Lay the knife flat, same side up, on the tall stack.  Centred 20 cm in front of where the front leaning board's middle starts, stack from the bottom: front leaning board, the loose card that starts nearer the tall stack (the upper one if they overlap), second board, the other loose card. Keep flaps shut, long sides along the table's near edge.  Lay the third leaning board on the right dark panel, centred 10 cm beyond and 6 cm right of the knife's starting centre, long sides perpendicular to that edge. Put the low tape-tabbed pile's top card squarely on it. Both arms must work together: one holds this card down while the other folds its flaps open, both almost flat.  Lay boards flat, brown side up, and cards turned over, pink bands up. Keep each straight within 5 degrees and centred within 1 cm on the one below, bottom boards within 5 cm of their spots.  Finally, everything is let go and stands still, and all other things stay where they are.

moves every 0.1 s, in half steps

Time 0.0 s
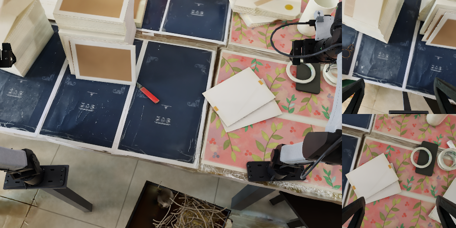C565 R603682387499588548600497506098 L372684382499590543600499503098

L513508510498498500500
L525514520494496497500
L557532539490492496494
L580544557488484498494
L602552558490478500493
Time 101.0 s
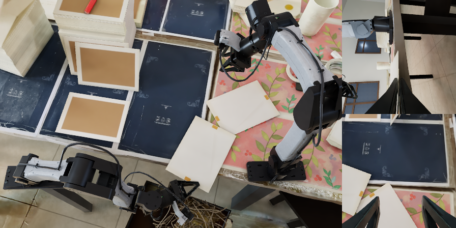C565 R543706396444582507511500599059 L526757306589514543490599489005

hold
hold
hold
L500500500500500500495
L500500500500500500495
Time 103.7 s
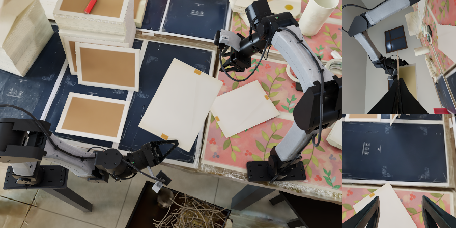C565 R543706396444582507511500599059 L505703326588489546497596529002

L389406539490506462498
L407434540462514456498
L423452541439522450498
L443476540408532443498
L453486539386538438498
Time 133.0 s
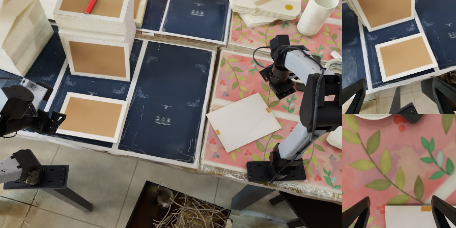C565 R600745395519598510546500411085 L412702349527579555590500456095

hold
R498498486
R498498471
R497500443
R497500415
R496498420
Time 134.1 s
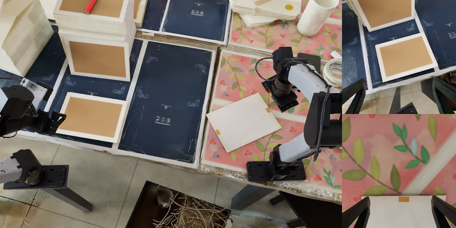C565 R600745382519598509545500411085 L412702349527579555590500456095

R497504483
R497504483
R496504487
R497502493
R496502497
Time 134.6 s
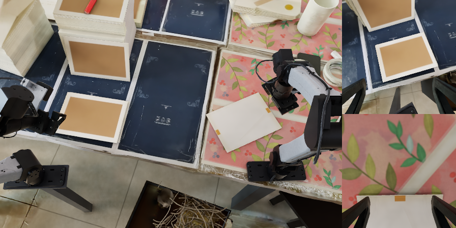C565 R600745380519598509544499410085 L412702349527579555590500456095

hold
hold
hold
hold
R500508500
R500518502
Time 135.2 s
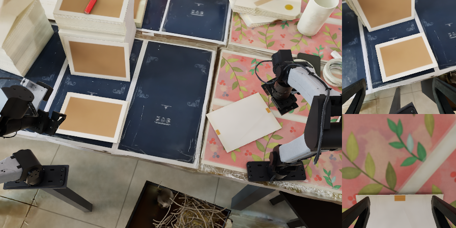C565 R600746380519598509545500411085 L412702349527579555590500456095

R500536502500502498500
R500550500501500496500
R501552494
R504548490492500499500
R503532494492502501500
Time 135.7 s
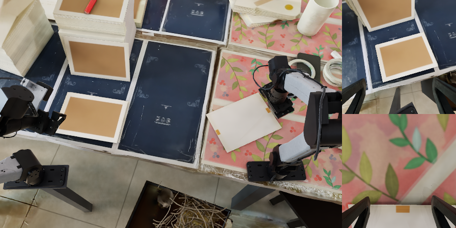C565 R600753380520597512545502411085 L412702349527579555590500456095

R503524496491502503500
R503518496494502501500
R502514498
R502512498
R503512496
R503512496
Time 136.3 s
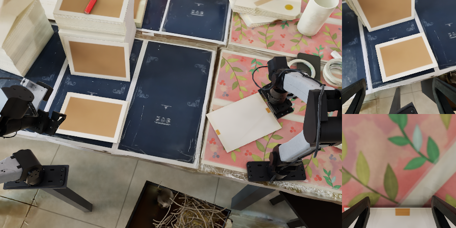C565 R600754380520597511545501411085 L412702349527579555590500456095

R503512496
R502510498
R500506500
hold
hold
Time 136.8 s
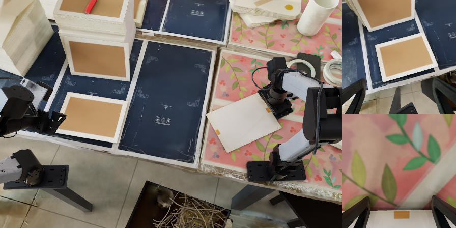C565 R600756380520598509545499411085 L412702349527579555590500456095

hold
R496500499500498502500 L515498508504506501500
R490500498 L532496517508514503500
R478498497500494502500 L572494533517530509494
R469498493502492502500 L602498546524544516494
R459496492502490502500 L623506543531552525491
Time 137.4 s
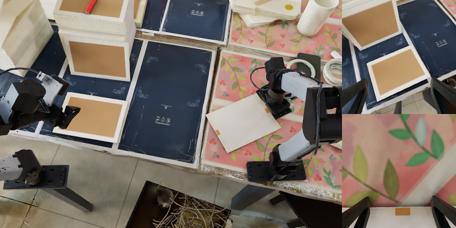C565 R598756380519598510546499411085 L427698355538572558581504442088

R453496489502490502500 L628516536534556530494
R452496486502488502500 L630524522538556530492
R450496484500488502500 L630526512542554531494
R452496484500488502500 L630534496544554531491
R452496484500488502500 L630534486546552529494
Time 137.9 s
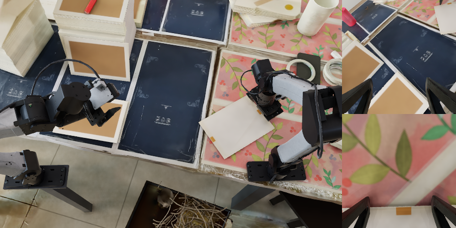C565 R589756379519597512554500416085 L461700358553562558552530420075

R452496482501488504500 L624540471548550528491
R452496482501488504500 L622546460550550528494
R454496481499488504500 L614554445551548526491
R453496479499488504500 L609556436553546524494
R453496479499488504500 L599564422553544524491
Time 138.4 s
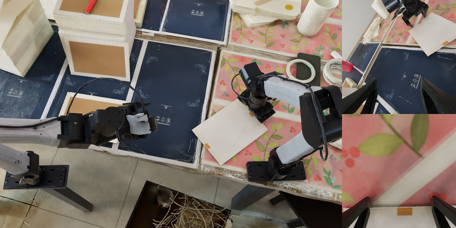C565 R581756376518597514561500421085 L490706346570547553521558421061

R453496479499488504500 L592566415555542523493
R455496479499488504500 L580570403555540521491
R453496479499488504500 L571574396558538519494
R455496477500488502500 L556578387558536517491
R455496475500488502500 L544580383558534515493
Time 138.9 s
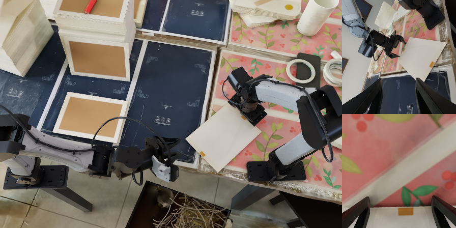C565 R572756373516598515569500427085 L510717322585531543499582443046

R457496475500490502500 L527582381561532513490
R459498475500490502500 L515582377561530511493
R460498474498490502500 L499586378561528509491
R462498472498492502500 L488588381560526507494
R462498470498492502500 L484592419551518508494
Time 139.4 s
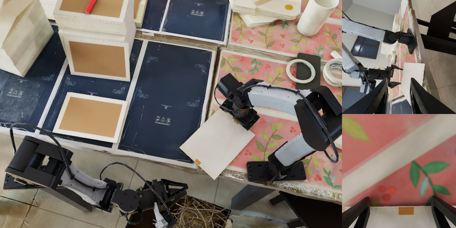C565 R565756369514598516574501433085 L514730293595515529493597475032

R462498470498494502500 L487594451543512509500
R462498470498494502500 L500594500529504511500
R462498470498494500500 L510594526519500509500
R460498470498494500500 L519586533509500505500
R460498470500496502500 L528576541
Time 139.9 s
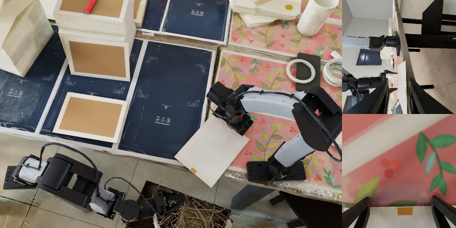C565 R558756363514597517578500437085 L514749292595514528488599490030

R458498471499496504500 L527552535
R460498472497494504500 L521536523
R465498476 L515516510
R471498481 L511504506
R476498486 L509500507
